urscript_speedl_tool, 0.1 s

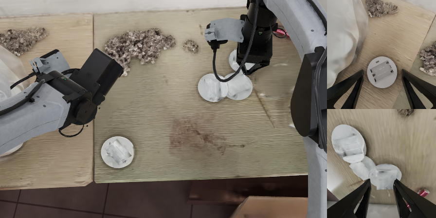R 196 805 425, 0 99 -14, 12 14 98, 50. L -195 804 333, -35 83 44, 82 4 57, 81. Camera 839, 1 93 36, 100 -1 0

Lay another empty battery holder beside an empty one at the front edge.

speedl(in_tool([-0.006, 0.003, -0.004, 0.00, 0.00, 0.00]), a=5) # right
rq_move(193) # right
speedl(in_tool([-0.004, 0.000, 0.005, 0.00, 0.00, 0.00]), a=5) # left
rq_move(43) # left
